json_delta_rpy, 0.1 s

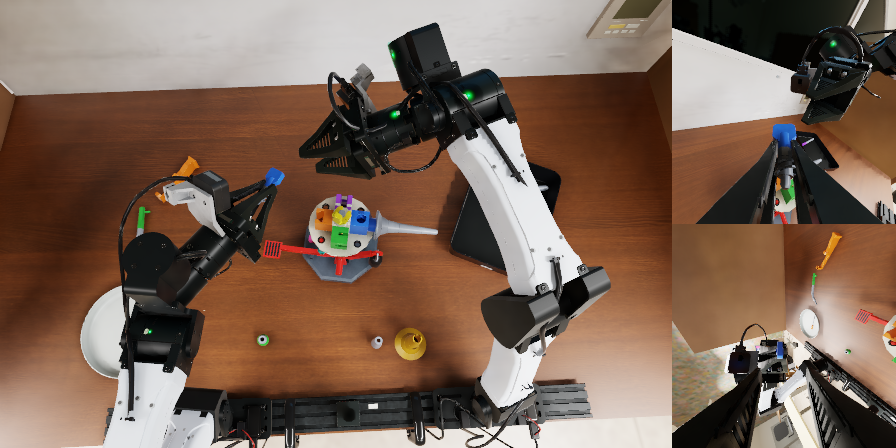R 339 43 370, -10 90 -42, -2 -42 -91, 46. L 305 117 344, 76 -65 -4, -60 -72 35, 15. Camera 30 31 903, 37 -2 -93, -5 -100 0

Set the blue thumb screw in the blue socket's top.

{"right": {"position": {"x": -0.4, "y": -0.5, "z": 0.3}, "rotation": {"roll": -0.1, "pitch": -0.2, "yaw": -0.1}, "grip": 0.50}, "left": {"grip": 0.00}}
